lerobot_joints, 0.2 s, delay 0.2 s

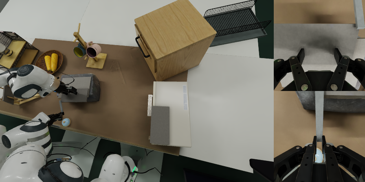R joints 84 -2 -16 -134 -44 139 90, 270 99 96, 51 7 -86, 17 -98 3, 14. L joints -66 -1 24 -121 0 119 131, 422 50 137, 0 -1 -100, -18 98 -1, 71. Camera 255 -583 921, 30 20 -93, 20 -97 -15
{"right_j1.pos": 83.5, "right_j2.pos": -2.5, "right_j3.pos": -16.3, "right_j4.pos": -134.5, "right_j5.pos": -43.8, "right_j6.pos": 139.5, "right_j7.pos": 90.4, "right_grip.pos": 16, "left_j1.pos": -66.1, "left_j2.pos": -1.1, "left_j3.pos": 24.2, "left_j4.pos": -120.7, "left_j5.pos": 0.1, "left_j6.pos": 119.4, "left_j7.pos": 130.8, "left_grip.pos": 81}

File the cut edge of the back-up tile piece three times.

{"right_j1.pos": 82.0, "right_j2.pos": -7.1, "right_j3.pos": -18.8, "right_j4.pos": -139.7, "right_j5.pos": -43.3, "right_j6.pos": 142.5, "right_j7.pos": 87.3, "right_grip.pos": 0, "left_j1.pos": -66.2, "left_j2.pos": -0.6, "left_j3.pos": 24.1, "left_j4.pos": -121.3, "left_j5.pos": 0.3, "left_j6.pos": 120.2, "left_j7.pos": 130.7, "left_grip.pos": 80}
